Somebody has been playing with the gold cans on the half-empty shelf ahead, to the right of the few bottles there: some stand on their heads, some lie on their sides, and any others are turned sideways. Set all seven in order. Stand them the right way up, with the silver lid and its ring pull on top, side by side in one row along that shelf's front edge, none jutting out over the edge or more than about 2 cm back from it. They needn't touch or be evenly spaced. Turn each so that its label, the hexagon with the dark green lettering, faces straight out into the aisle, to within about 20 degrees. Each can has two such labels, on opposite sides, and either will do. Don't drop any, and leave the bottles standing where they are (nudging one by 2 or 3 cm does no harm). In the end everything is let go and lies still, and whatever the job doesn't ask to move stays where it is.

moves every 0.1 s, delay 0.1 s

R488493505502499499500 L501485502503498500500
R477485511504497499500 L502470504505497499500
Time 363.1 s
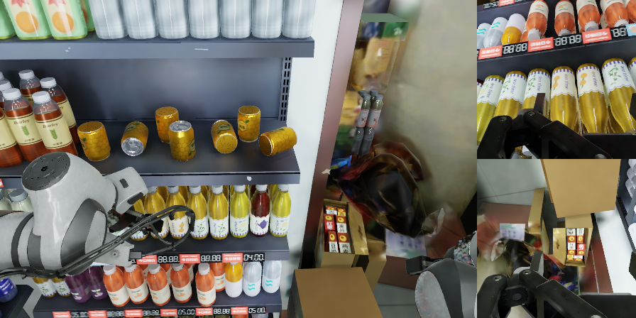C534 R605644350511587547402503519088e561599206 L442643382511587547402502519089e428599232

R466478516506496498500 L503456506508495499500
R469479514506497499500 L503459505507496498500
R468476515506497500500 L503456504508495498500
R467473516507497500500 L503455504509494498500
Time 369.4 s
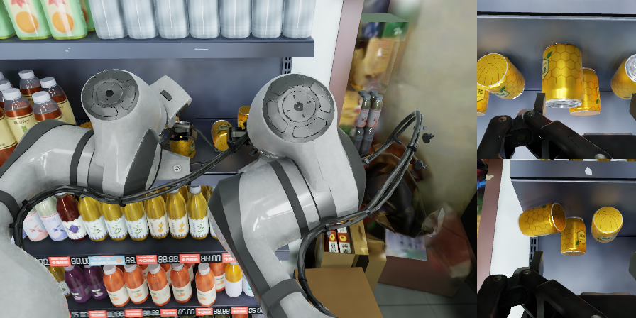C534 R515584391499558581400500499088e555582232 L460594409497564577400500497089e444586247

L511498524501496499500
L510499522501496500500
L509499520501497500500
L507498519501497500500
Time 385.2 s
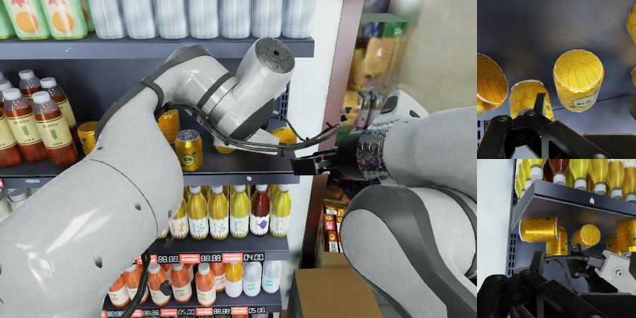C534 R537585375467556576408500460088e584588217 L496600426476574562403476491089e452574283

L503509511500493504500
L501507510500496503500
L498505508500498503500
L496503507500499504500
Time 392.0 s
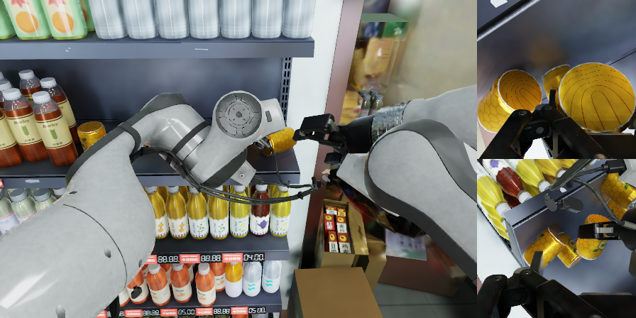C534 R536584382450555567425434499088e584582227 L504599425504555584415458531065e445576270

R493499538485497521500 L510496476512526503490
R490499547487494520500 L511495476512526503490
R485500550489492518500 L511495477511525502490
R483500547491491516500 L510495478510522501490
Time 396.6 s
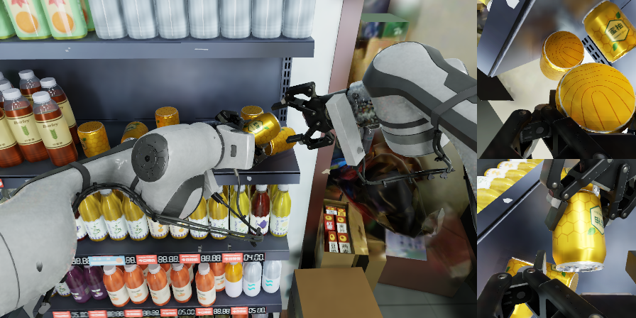C534 R523585409421546540456411515083e582573265 L513593413550535579446441560065e418578272

R473516520
R481509516
R489503512
R494498509
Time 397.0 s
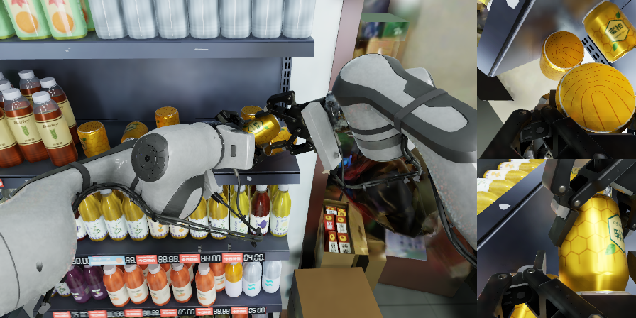C534 R515591413421547540456412517083e579572269 L513593413550535579446441560065e418578272

R496496508
R496496508
R496497508
R496499507
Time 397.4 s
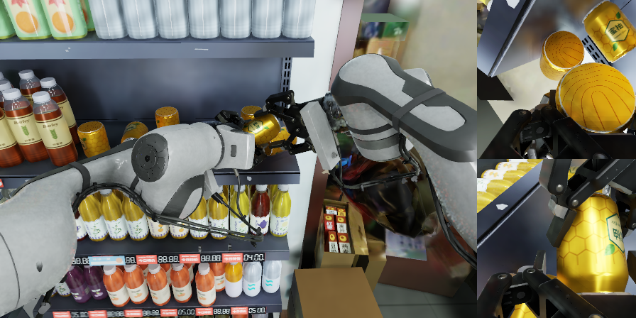C534 R515591413421546540457411517083e579572269 L513593413550535579446441560065e418578272

R497501506502499500460
R498501504501499500460
R499500502501499500460
R500499500500500500460
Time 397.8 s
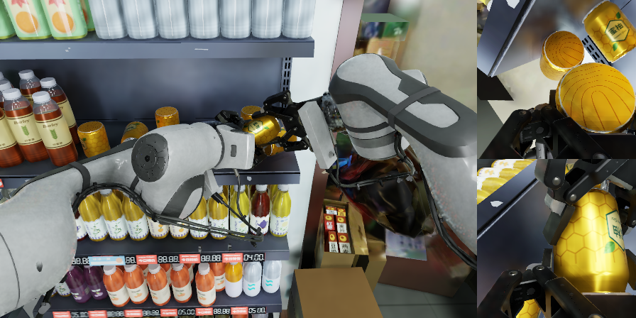C534 R514591415420545540457411516071e578572271 L513593413550535579446441560065e418578272

R501499499500500500460 L499499497500500500517
R501499499500500500460 L498498495500500500517
R501499499500500500460 L491494486500500500517
R501499499 L485492477500500501511
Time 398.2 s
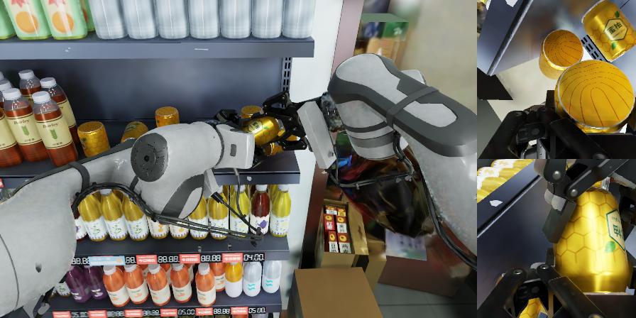C534 R513591415420545540457411516065e578573271 L513592412550534579445441560075e418578271

R501497498 L477493468
R501496498 L472495461498500502500
R501496498 L473500463497500502500
R491501498502500497490 L467505466494498505507
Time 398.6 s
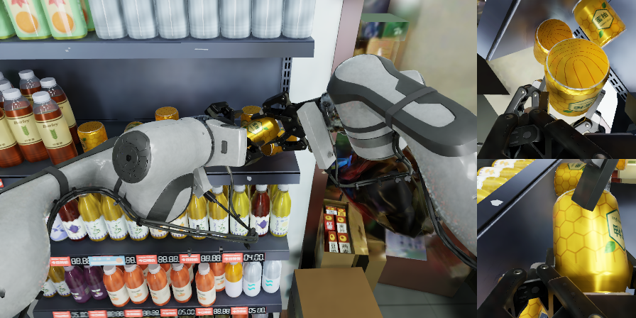C534 R513592415420545540457411516065e578573271 L510586407550532580444441558082e414581265

R481506499503500493490 L462510469491496507507
R477509499504500491490 L464512474490496508505
R473513499504501489490 L461511475490495508500
R473516501504502488490 L458510476489494508500
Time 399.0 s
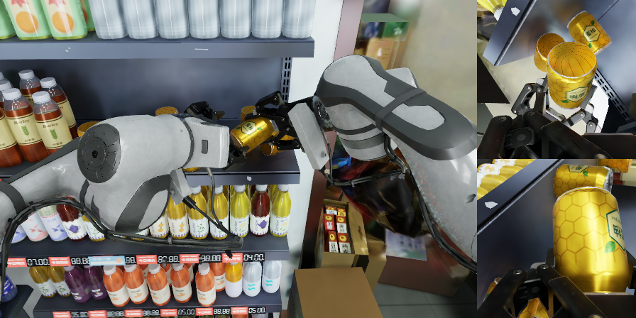C534 R509592415422547541453413512065e577572271 L499583398545538580444442559089e406589255

R476517501503502489490 L462509480490494508500
R484515500513494484490 L460506480489494508500
R492511500524485480490 L459506479488494508500
R499508499527481479490 L463506482489495508500
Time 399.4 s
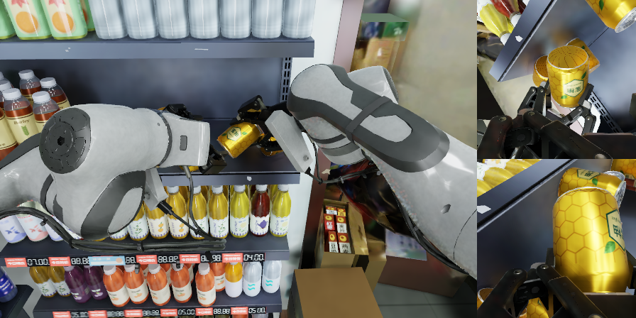C534 R502594415427552544445417506065e575572272 L489583392538546580442444560089e403595249

R502507499534475475490 L475507487492497506500
R503507499540470471490 L488509493494499505500
R502507498546466467490 L496512497495501504500
R502506498549464466490 L500513500496502504500
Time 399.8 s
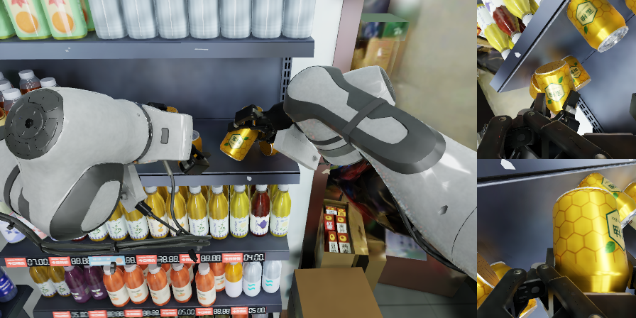C534 R501595416427553544432440459065e575573272 L480582387531553579440446560089e402599245

R488513499537473468490 L500512500496502503500
R477519499524484472490 L501511501497502503500
R475519498513493479490 L501509501497502503500
R472519500510495482490 L501506502
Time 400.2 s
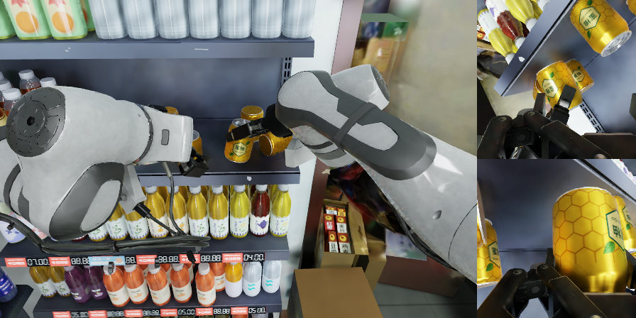C534 R499597416431556545435480427065e574573272 L479583386531555577442447561089e402599245

R476518502508497484490 L501504502
R482515504507498486490 L500501502
R485512507504499490490
R487508508503500493490 L499498501
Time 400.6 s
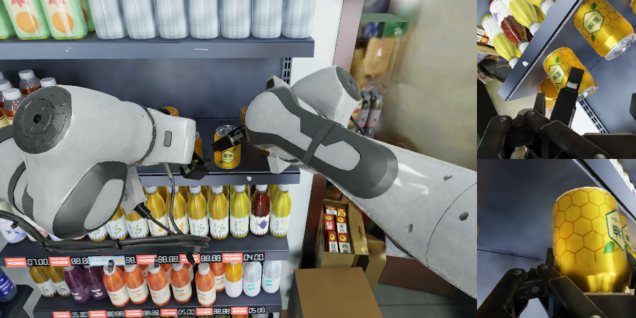C534 R492601415437562547437495423065e572573274 L480585387531557576443447563089e402598245

R489505510502500496490 L499498500
R490503511502501497490
R491504510
R492506509
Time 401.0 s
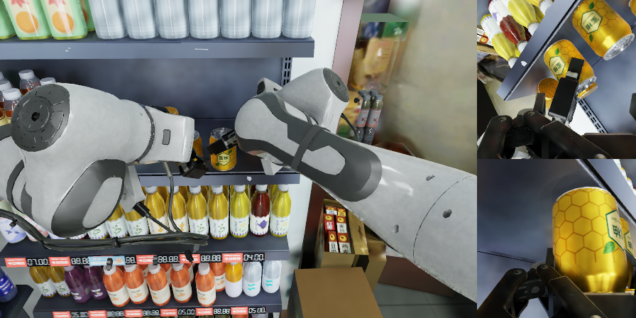C534 R489603416439563548437498422065e570573276 L479585387531557576443447563089e402598246

R492507508
R493506507
R494504505
R495501504
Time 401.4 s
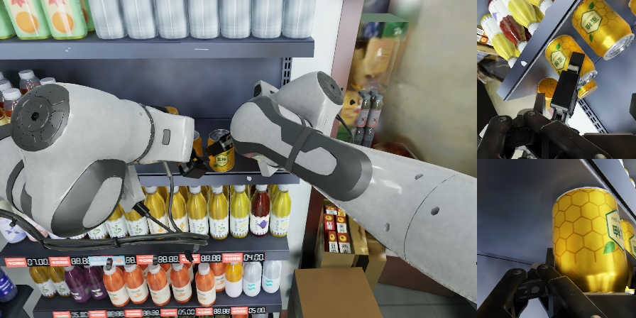C534 R488606418440564548437498422065e569573277 L479585387531557576443447563089e402598246

R496500503
R496499503
R496499503
R497499503
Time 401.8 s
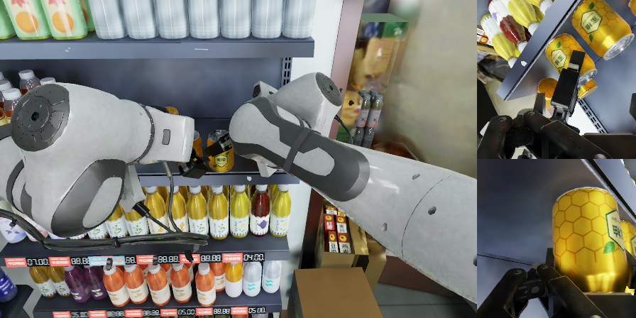C534 R487606418440564548437499422065e569573277 L479585387531557576443447563089e402598246

R498500502
hold
hold
hold
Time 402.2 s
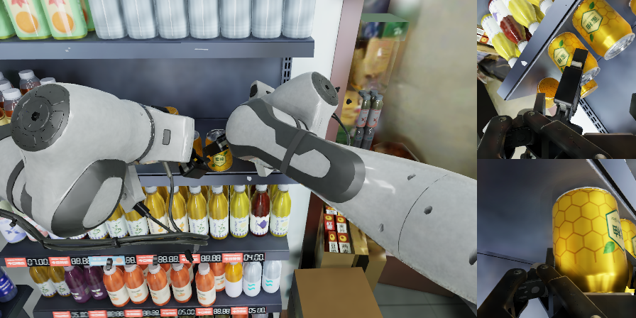C534 R487606419440564549437500423065e569573278 L480585387531557576443447563089e402598246

hold
hold
R501500500500500500514 L486502506499492496500
R501500500500500500509 L472504513498485494500
R501500500500500500509 L472504513498485494500
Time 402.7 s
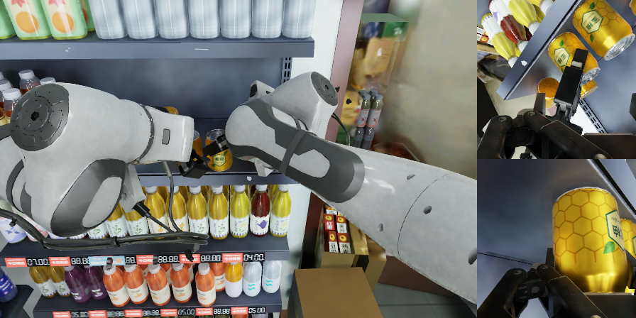C534 R487606419441564549436500423068e569573278 L479585387531557576441448562089e403598245

R505497496 L464505516499481493500
R509496491 L460507518498479492500
R509498491 L468506515499482494500
R515491484 L464506518500480493500
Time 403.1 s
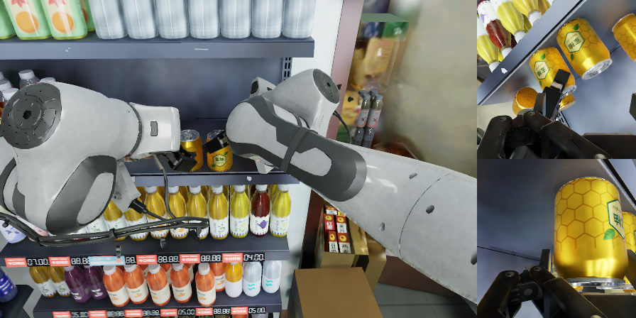C534 R487603419440563550436501423074e569573278 L469586391523557579429455554089e407598242

R521486477 L462506520500478492500
R519490477497499499500 L470505517500481494500
R524487472497498499500 L467505520501479494500
R527486469497498499500 L464505522501477493500
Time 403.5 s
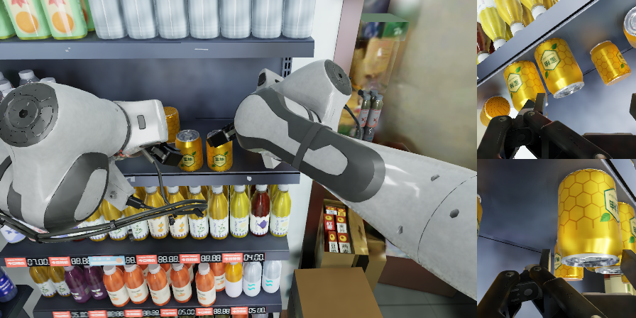C534 R491597417440562551436501423074e571573275 L459587394514559580418462542089e413597240

R523493473497499498500 L471503519502482495500
R517500478497499498500 L467503521502480494500
R510509483497499498500 L464503523502478493500
R506514487496499498500 L459503525502474492500
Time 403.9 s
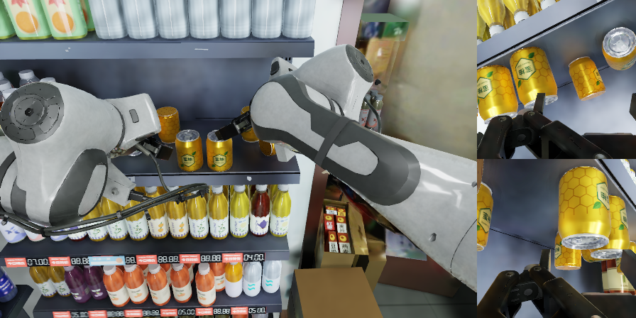C534 R496591413440561551436501423074e574572271 L451589397506559580410468530089e419595239

R505516489496499498500 L455503527502472491500
R505514489497499498500 L454502528502471491500
R505511491 L454501529502471491500
R504506492 L453501531501472491500
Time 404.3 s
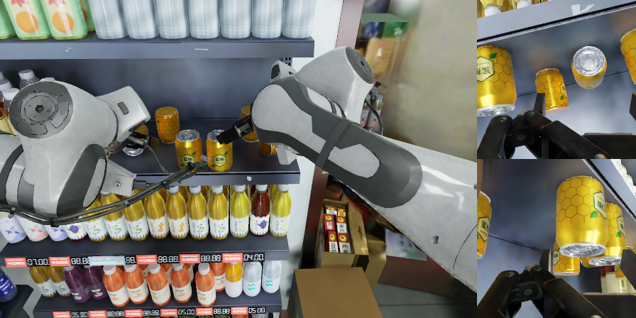C534 R496593412441563550436500423074e575572270 L438591403492560579402480505089e429592240

R502502494 L453500532501472491500
R500499496 L455500532502473491500
R499499499 L459499530502476493500
L465499526502479494500
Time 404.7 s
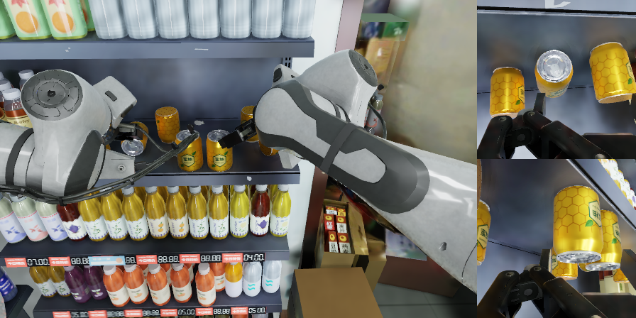C534 R497594410441564549436500423074e575572268 L425593409480563575402491481089e438586246

R499500502 L475497520502485497500
R500500503 L479496517503487498500
R500500503 L481496514503488499500
R500500503 L481496512503489499500
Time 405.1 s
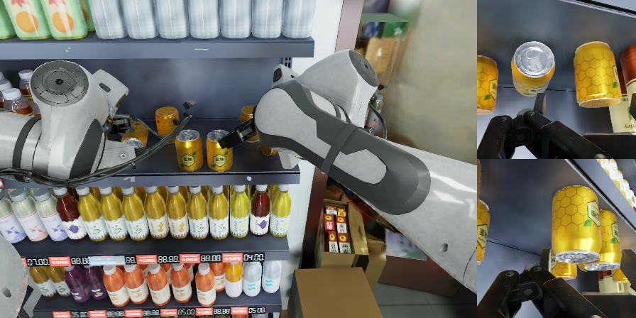C534 R497594409441564549436500423074e575572268 L419594414473565571405496468089e442583252

R499500502 L482497511502490499500
R499500502 L483497511502491499500
R499500502 L484497510502491500500
R499500502 L484497510502491500500
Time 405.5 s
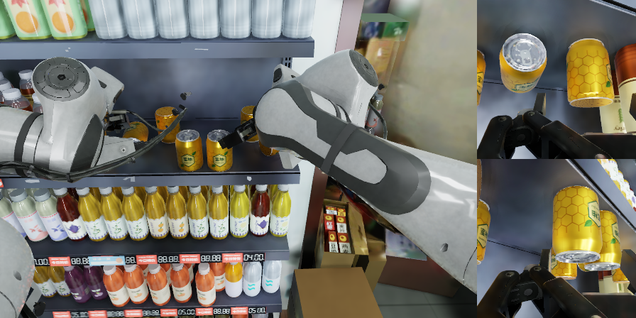C534 R498594410441564549437500423074e575572268 L415594416471565570408499462089e443581255

R499500502 L484498509502491500500
R499500502 L486498507502492501500
R499499502 L489497506501494501500
R499499502 L491497504501495502500
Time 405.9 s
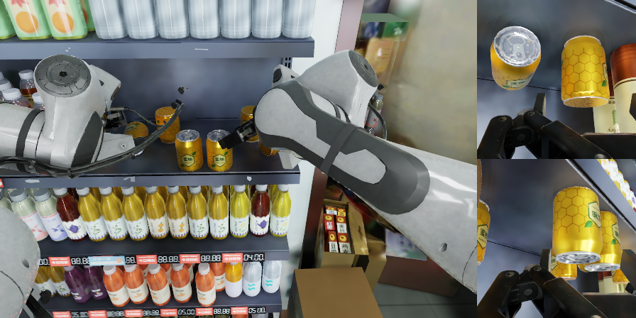C534 R497595410441564549437500423074e575572268 L413594417468566569410501457089e444580257

R499498502 L493496503501496502500
R499498502 L493497502501496502500
R499498502 L493497502501496502500
R499498502 L494498502501497502500
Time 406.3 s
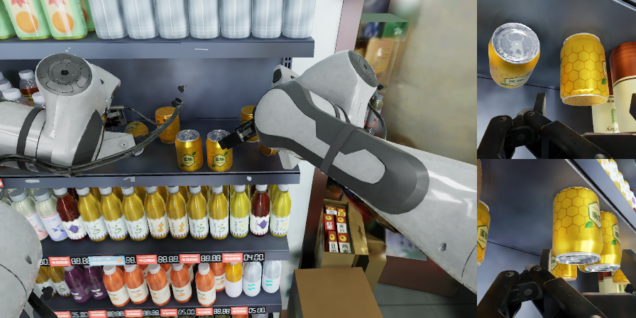C534 R497595410441564549437500423074e575572268 L412594418467565568410501456089e445580258

R499498502 L496499502
R499498501 L498500501
L499500501
hold
